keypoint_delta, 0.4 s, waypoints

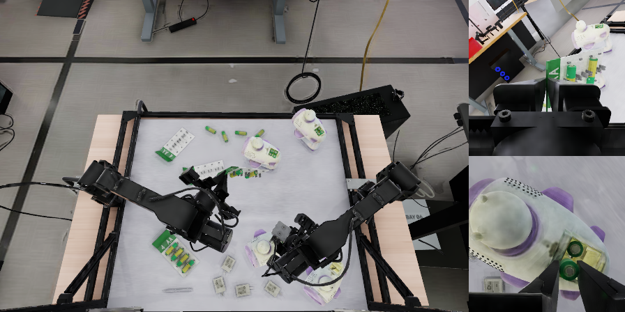R 149 878 116, -28 94 19, 59 1 81, 13. L -25 722 280, 45 27 85, 69 50 -52, 1. Camera 1031, 0 91 42, 100 -1 0

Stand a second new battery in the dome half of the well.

R499501499493501488511501512 L500500500497498503503502498
